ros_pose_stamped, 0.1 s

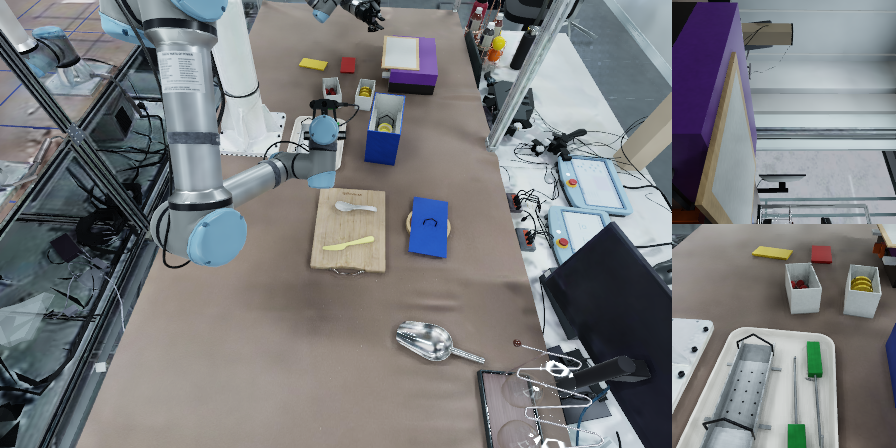R 323 -197 176, -7 70 -71, 100 9 -1, 45. L 525 626 173, 61 -79 2, -1 2 100, 37. Camera 419 -1121 994, -3 57 -82, 100 7 1
right_pose: {position: {x: 0.3228, y: -0.1974, z: 0.1760}, orientation: {x: -0.625, y: -0.682, z: -0.255, w: 0.282}}
right_gripper: {position: 0.0451}
left_pose: {position: {x: 0.5253, y: 0.6258, z: 0.1728}, orientation: {x: 0.662, y: 0.226, z: 0.228, w: 0.678}}
left_gripper: {position: 0.0365}

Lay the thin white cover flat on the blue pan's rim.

right_pose: {position: {x: 0.3228, y: -0.1976, z: 0.1759}, orientation: {x: -0.625, y: -0.682, z: -0.255, w: 0.282}}
right_gripper: {position: 0.0449}
left_pose: {position: {x: 0.5200, y: 0.6252, z: 0.1672}, orientation: {x: 0.672, y: 0.221, z: 0.223, w: 0.670}}
